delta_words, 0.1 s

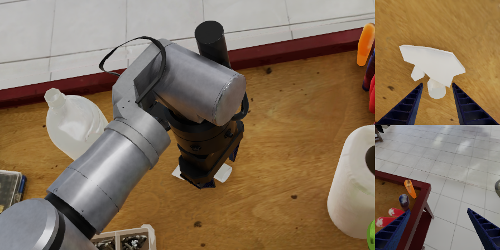R 302 651 459, -32 62 72, 92 1 40, 103. L -77 777 309, -1 100 0, 61 0 80, 55. Camera 796, -15 88 45, 99 17 0

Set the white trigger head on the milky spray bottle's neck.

L left 1 down 4 near 1 tipaway 0 close 41
